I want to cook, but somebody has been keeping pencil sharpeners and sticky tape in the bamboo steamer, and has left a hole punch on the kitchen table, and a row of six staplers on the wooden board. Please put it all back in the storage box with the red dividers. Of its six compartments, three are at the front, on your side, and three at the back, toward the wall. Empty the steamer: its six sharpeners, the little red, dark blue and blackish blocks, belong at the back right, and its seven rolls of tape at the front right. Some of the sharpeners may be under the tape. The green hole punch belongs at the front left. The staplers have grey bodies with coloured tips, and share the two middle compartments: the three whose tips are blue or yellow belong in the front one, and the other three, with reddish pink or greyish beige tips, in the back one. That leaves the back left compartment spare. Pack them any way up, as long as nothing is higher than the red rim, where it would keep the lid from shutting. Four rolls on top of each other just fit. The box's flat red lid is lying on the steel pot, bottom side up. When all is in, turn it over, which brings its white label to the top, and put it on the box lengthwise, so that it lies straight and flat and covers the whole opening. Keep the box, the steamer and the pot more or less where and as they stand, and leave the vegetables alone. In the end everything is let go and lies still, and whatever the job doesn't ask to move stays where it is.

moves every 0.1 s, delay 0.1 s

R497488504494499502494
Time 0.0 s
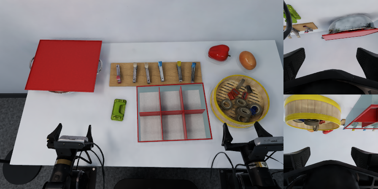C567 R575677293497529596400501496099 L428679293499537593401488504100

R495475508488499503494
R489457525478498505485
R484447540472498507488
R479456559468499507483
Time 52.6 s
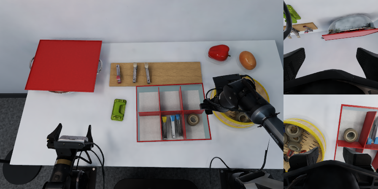C567 R562686311502599511401503488060 L428679292499537593401488504100

R568500520491490500500
R556501517495492500500
R546501513498493500500
R532501509499495500505
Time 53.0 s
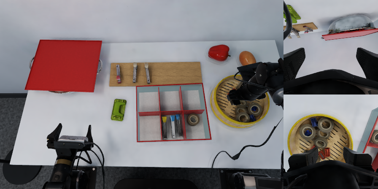C567 R584686318503600504403503478060 L428679292499537593401488504100

R522501506499496500505
R511501503
R505501501
R501500500
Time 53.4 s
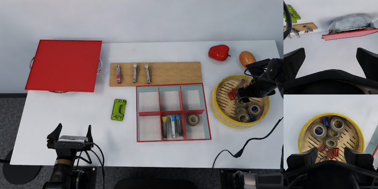C567 R591686320503600503404504474065 L428679292499537593401488504100

hold
hold
hold
hold
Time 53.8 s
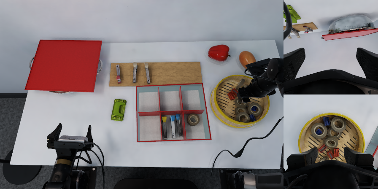C567 R591686320503600503404504473065 L428679292499537593401488504100

hold
hold
hold
hold
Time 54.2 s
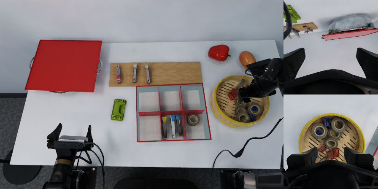C567 R592686320503600503404503473065 L428679292499537593401488504100

R500514500498501501500
R500528500497501501500
R500541499497501501500
R500549499
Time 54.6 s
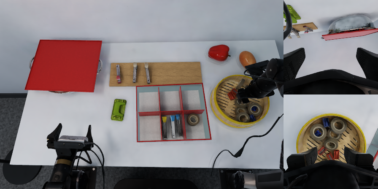C567 R591691320502600500404501474065 L428679292499537593401488504100

R500541499
R500531500
R500518500
R500511499
